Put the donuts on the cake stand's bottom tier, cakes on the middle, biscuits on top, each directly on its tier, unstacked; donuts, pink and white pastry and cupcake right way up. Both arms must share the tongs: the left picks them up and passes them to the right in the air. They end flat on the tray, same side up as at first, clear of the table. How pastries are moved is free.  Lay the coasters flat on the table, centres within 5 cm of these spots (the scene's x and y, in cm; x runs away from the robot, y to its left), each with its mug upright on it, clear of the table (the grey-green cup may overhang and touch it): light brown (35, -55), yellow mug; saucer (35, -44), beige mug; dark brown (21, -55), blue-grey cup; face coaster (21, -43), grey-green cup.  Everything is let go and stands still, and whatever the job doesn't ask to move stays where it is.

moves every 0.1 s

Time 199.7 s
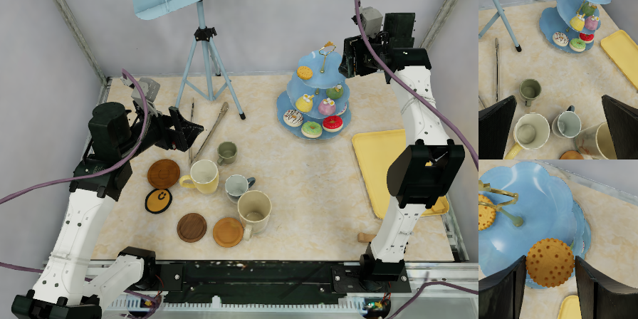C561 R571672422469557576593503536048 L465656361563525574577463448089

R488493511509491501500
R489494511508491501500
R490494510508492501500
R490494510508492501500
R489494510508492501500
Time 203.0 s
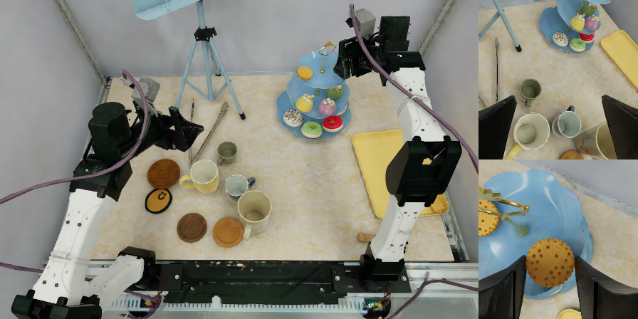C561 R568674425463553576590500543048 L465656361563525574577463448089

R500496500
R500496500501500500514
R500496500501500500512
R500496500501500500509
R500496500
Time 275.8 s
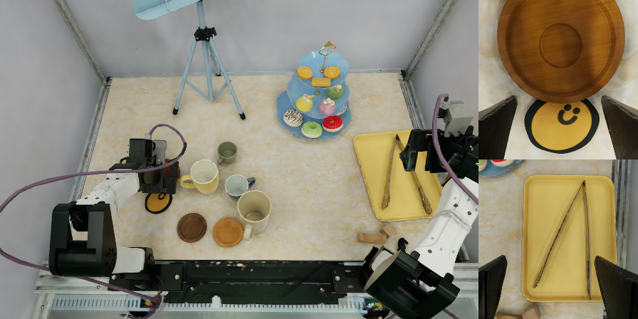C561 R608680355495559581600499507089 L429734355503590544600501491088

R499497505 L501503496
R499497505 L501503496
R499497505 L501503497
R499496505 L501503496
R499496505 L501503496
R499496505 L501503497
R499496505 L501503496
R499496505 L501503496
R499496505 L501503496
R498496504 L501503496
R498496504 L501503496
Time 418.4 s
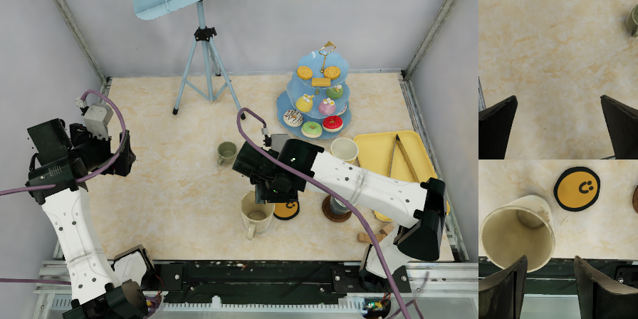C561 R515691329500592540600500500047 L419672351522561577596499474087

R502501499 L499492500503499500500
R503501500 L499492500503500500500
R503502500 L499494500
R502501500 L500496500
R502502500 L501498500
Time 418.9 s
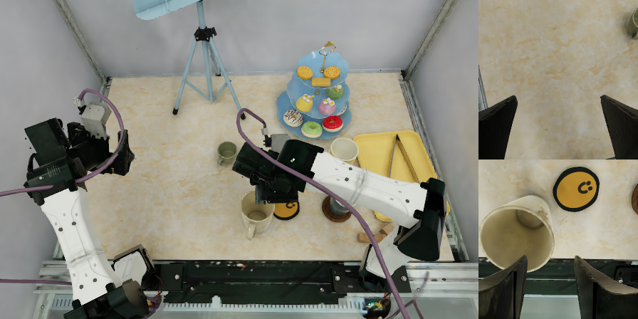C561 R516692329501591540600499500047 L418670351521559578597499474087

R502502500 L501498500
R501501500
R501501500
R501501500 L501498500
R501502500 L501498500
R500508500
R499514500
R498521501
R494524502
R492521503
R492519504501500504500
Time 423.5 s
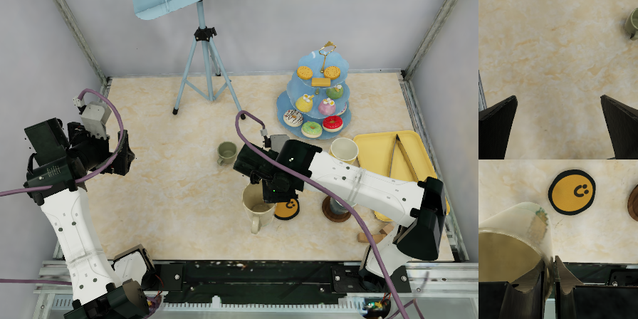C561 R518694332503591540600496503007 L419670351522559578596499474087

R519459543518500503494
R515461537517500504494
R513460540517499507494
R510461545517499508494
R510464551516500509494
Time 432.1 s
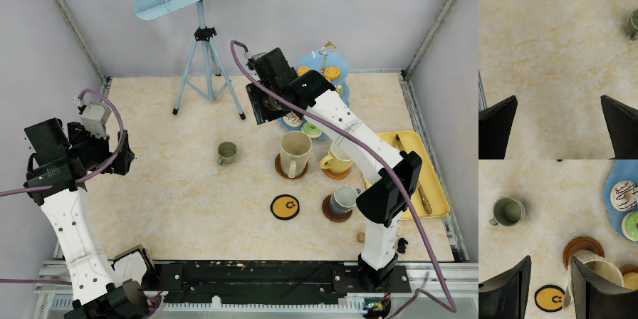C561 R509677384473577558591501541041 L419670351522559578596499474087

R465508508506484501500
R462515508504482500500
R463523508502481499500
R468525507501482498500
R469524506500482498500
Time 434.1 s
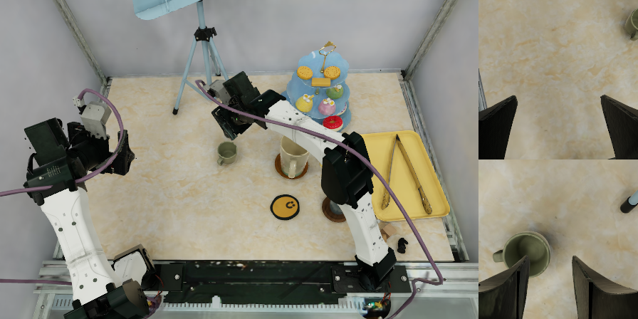C561 R485708393453577542567500574042 L419670351522559578596499474087

R496511493500496499500
R496510493500496499500
R497510494500497499500
R497510493500497499500
R497509494500497499500
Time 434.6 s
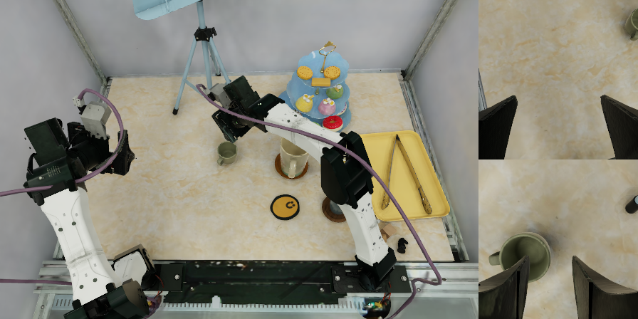C561 R484712393452577542567501574042 L419670351522559578596499474087

R497509494500497499500
R497505494500497499500
R497504494500497499500
R497503494500497499500
R498504493500497498500
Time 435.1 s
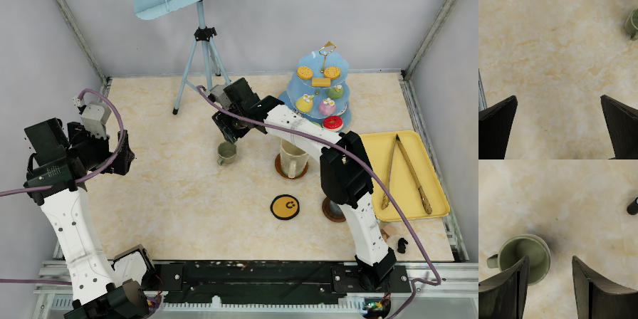C561 R484713393452576543567501574042 L419670351522559578596499474087

R498504493499497498500
R498503493499497498500
R499503493499497498500
R498503493499497498500
R498503492499497498500
R498503493499497498500
R499503493499497498500
R499503493499497498500
R498503492499497498500
R499503493499497498500
R498503493500497498500
R499503493499497498500
R499503493499497498500
R499503492499497498500
R499503493499497498500
R499503492499497498500
R499503493499497498500
R499503493499497498500
R499503493499497498500
R499503493499497498500
R499503493499497498500
R497511493499497498500
R495520493
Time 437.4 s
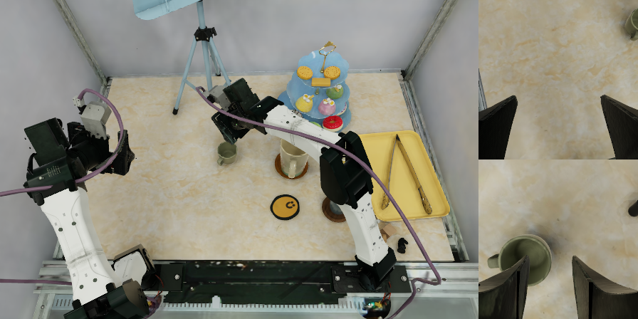C561 R484713393451576542566500575042 L419670351522559578596499474087

R496528494
R496531498
R497521501
R496514503
R496509503503500502500
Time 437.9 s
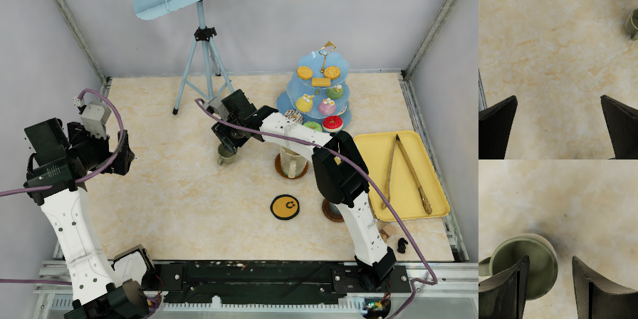C561 R483724391453579539564500576042 L419670351522559578596499474087

R497507503503500502500
R497508502
R497506503
R497507503
R498510501
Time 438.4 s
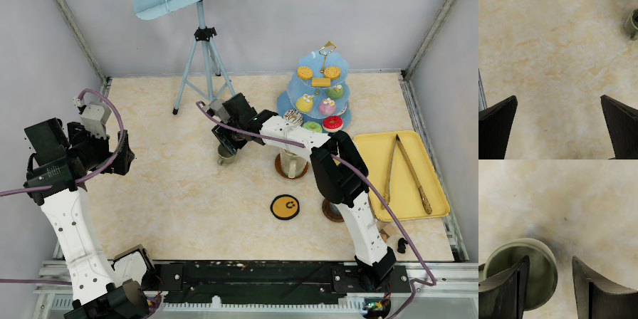C561 R483726391452578541564500576042 L419670351522559578596499474087

R499512501
R498510501
R498506501
R498503501
hold
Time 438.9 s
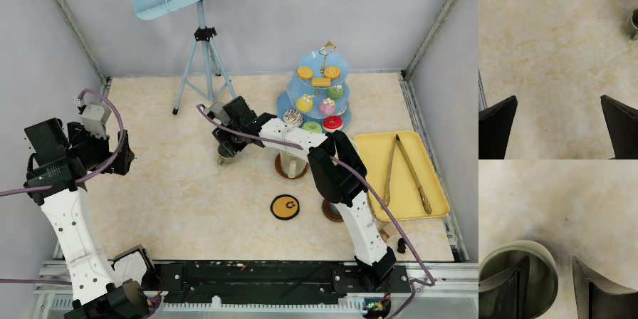C561 R483729391452578541564500576042 L419670351522559578596499474087

hold
hold
R500501500500500500460
R500501500500500500460
R500501500500501500471
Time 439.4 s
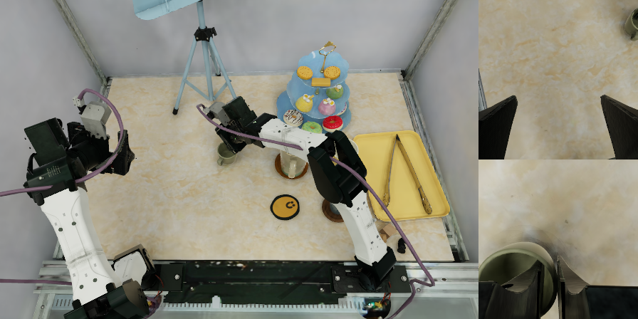C561 R482729391451577541564500577012 L419670351522559578596499474087

R501501500500500499489
R501501500500500499489
R501501500500501499489
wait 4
R501491500
R500481499
R500469499
R500456500
R503437496502503502490
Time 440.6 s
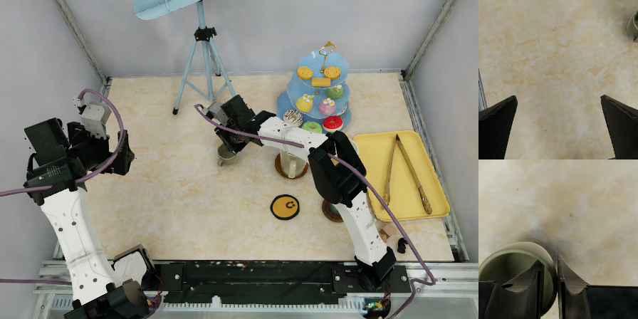C561 R483727390453580538564500577012 L419670351522559578596499474087

R507421491504507504490
R508431490504507505490
R514424479506511507490
R519425471508515509490
R526437463506516507490
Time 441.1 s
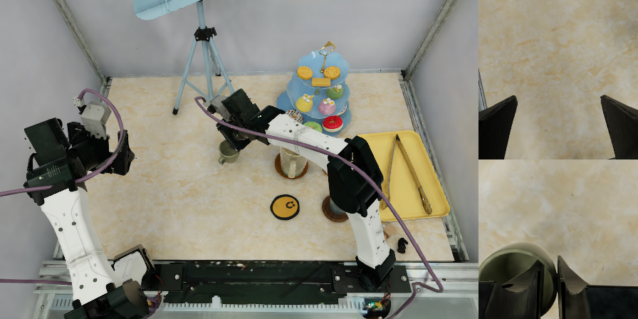C561 R487711381456579543569499572012 L419670351522559578596499474087

R524444463507516507490
R521451469507515508490
R524461470506515506490
R524465470505515506490
R524465470506514506490
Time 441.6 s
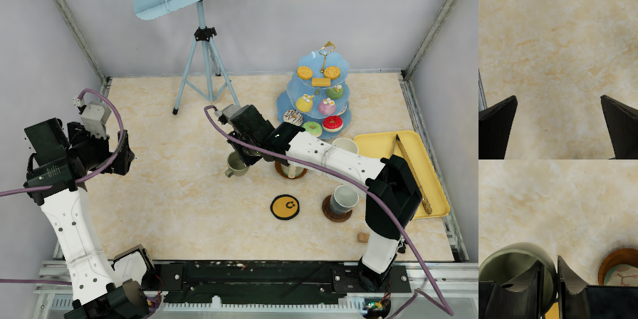C561 R495702365460577550577498564012 L419670351522559578596499474087

R518468480505512506490
R522471479505512506490
R525475478504514506490
R532480470504515504490
R525478476504513505490
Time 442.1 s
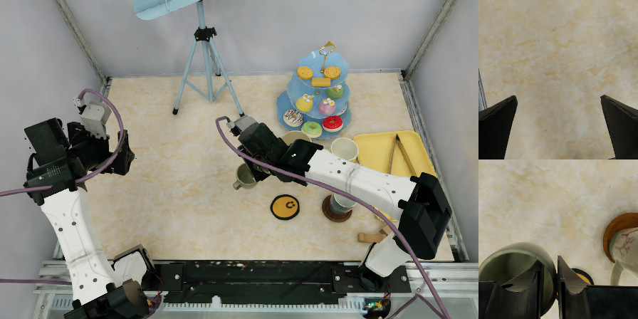C561 R502698354464575555582498558012 L419670351522559578596499474087

R528480479505515505490
R533486481505517505490
R535491482505517504490
R539495483505519504490
R541497488506521504490
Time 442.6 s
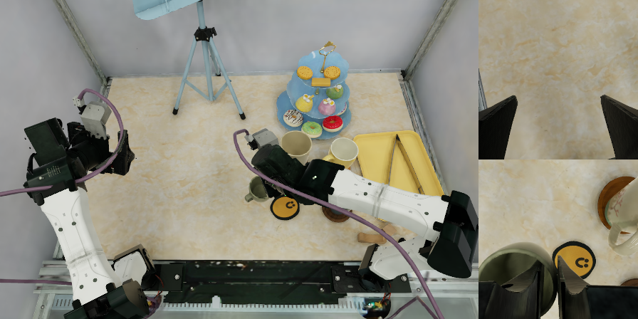C561 R512698343470573561589498546012 L419670351522559578596499474087

R533497495505518504490
R535503500503517503490
R536507505502516503490
R535509506502515502490
R533510510502514503490
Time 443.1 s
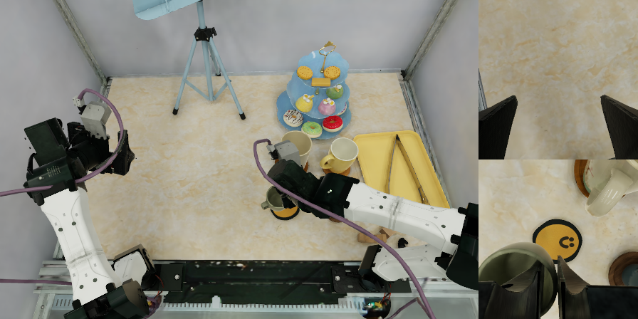C561 R523704339479574564593496536012 L419670351522559578596499474087

R527507515502512504490
R524510515502511504490
R520510514502509504490
R512510511502506505490
R508511510502504505490
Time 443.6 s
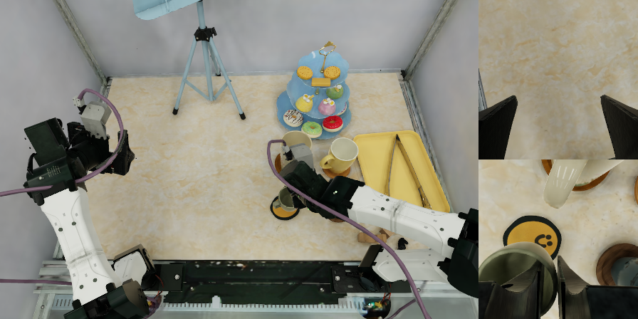C561 R533713342487576564597495525012 L419670351522559578596499474087

R504510510503503505490
R501510509503502505490
R498507509504502505490
R497507509504502505490
R497506509503502504490
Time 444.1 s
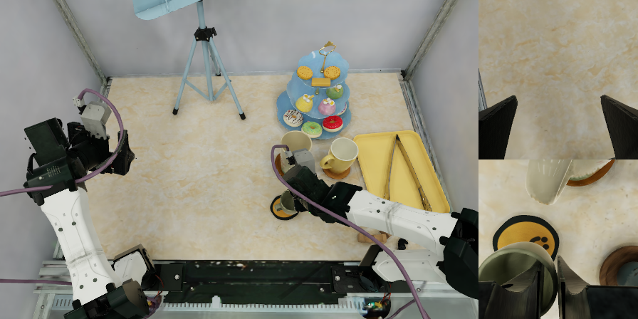C561 R535720342487576564597497524012 L419670351522559578596499474087

R498506509503502504490
R498506509502503503490
R499507508501503503490
R499504508501503503490
R500503507501504503490
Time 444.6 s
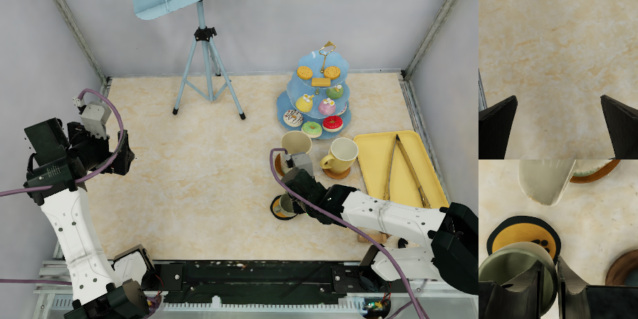C561 R534725342487577563597497524012 L419670351522559578596499474087

R500502507501505503490
R499502507501505503490
R500504507500505503490
R501504506500506503490
R501503506500506503490
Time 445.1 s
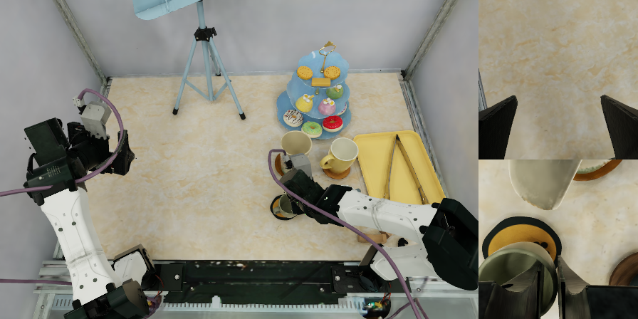C561 R534727342489578562597496523012 L419670351522559578596499474087

R500501506500506503490
R500498507501505504490
R500497507501505504490
R500497507501505504490
R500497506501505503490
R500497506502505503490
R500497507502505503490
R500497507502505503490
R500497507502505503490
R500497507502505503490
R500497507502505503490
R500497507502505503490
R500497507502505503490
R500497506502505503519
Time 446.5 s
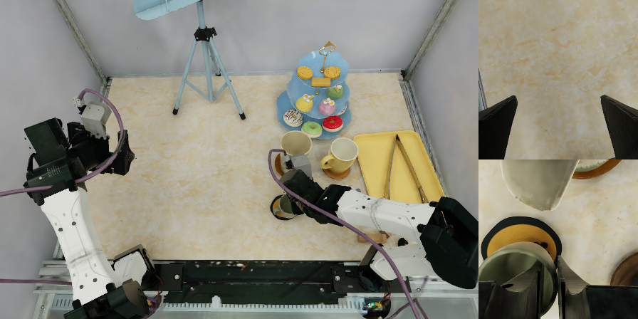C561 R534728342489578561598497522013 L419670351522559578596499474087

R500497506502505503519
R500497506502504503517
R503498504501503501500
R505498503
R505499501
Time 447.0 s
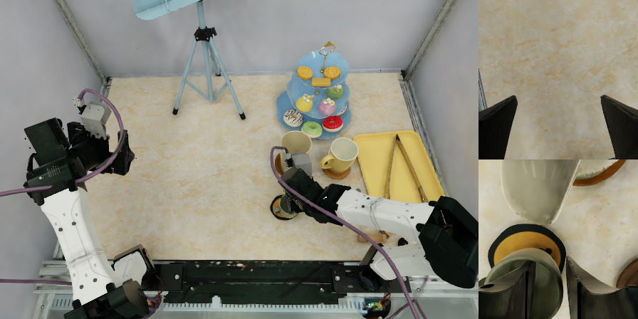C561 R533728344488577562598500519030 L419670351522559578596499474087

R505499501
R505489500
R505479501
R505467501
R503456502
R503451502
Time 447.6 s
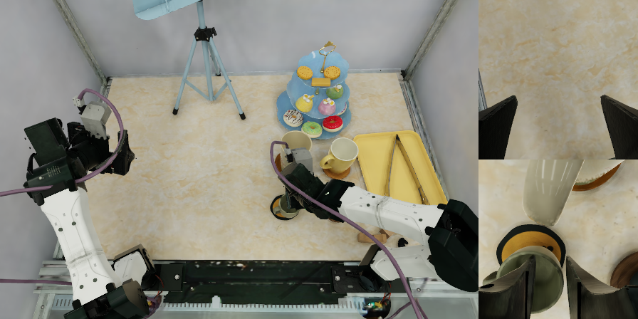C561 R532721345487577563598501519030 L419670351522559578596499474087

R507454499
R514458498499500497500
R521460498499500496500
R528462499499500496500
R531463500499498497500
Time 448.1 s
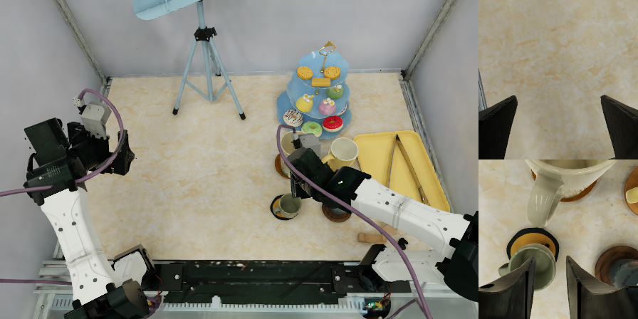C561 R536707347489576564599502515030 L419670351522559578596499474087

R534466500499496497500
R535467500499495497500
R538466500499494497500
R539465501499493497500
R545462502500492497511
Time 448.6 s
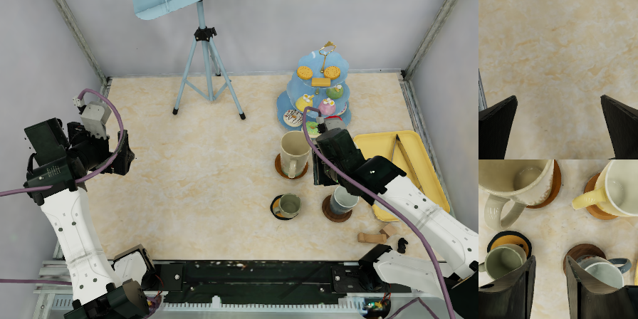C561 R550696351491575565599501513031 L419670351522559578596499474087

R548461501501492498510
R548467498502493498525
R544474494503493499519
R530483491502492499513
R528492492502493499515
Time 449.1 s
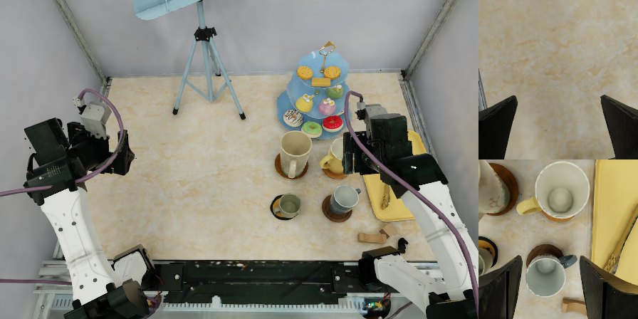C561 R570687353494573568600500508059 L419670351522559578596499474087

R529499495503493499514
R527503496503494499510
R530508497504495499512
R528508500505493500511
R523505502505492500508
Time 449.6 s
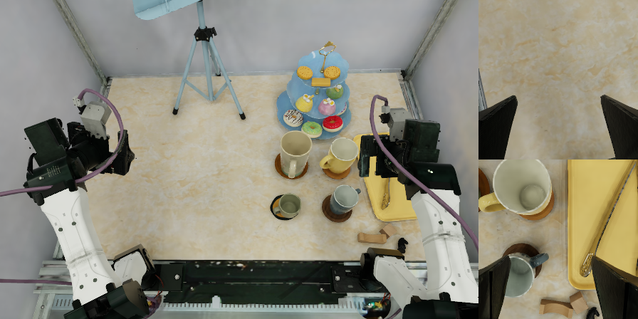C561 R585690353497572570600500504082 L419670351522559578596499474087

R527500504507493500508
R525497506508491500508
R526495506509492500506
R526494506509492500500
R517492506509491500500
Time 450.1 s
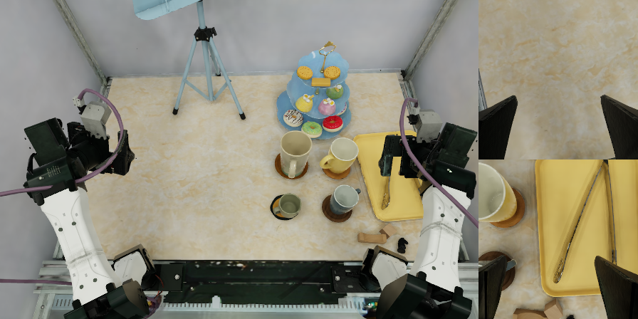C561 R599690354499567575600501501089 L419670351522559578596499474087

R514490505509491500500
R510489505508491500500
R508487505508492500500
R506484505507492499500
R505480505507493499500
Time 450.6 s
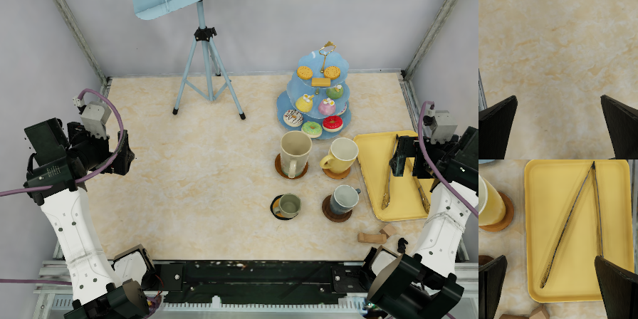C561 R605690355496563577600502503089 L419670351522559578596499474087

R504476505507493498500
R503473505507494498500
R500473503506494498500
R497475501505494499500
R495476499504495500500
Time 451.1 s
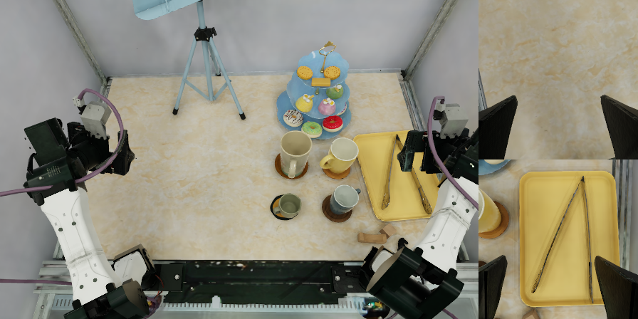C561 R609685357497560580600500504089 L419670351522559578596499474087

R493477498503495501500
R492482498502495501500
R492486498502495501500
R492490497501495500500
R493491497501496500500
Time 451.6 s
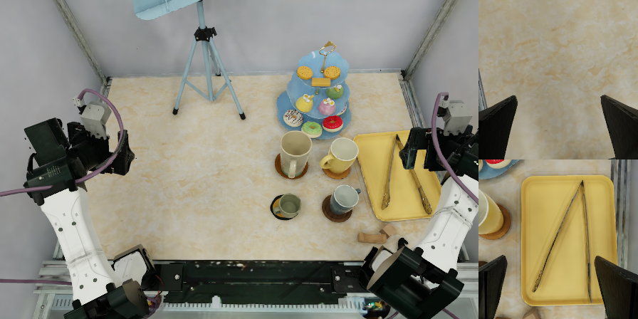C561 R609682357496559581600501505089 L419670351522559578596499474087

R493490498502496500500
R493490498502496500500
R493490498502496500500
R493490498502496500500
R493490498502496500500
R493490498502496500500
R494490499502496500500
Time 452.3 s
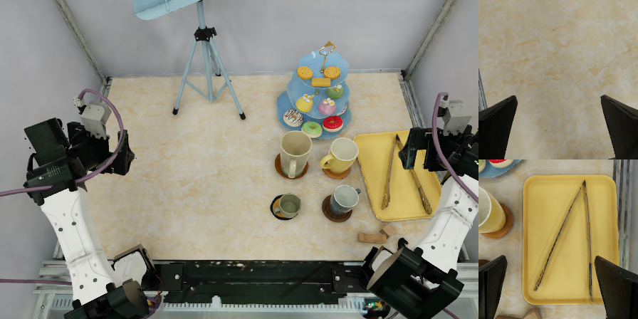C561 R608681356494559581600501506089 L419670351522559578596499474087

R496492499502497500500
R497495499
R498497498
R499498499
R499497499
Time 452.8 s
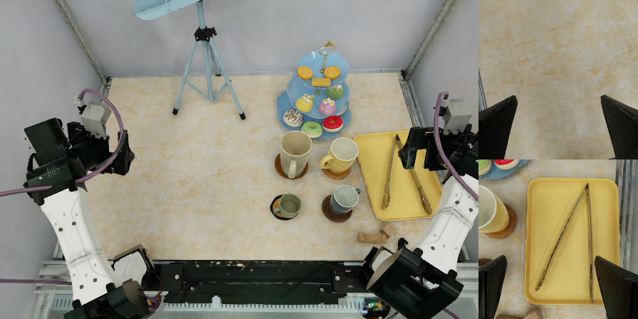C561 R607680356493558581600501508089 L419670351522559578596499474087

R500497499
R500497499
R500497499
R499497500
R499497500
R500497500
R500497500
R500497500
R499498499
R500498499
R500498499
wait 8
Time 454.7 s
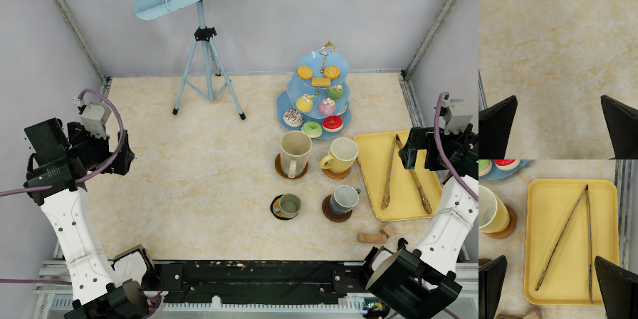C561 R607679356493558581600501508089 L419670351522559578596499474087

hold
hold
hold
hold
hold
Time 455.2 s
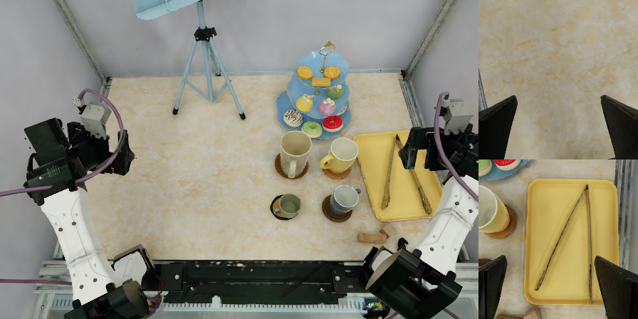C561 R607679356493558581600501508089 L419670351522559578596499474087

done
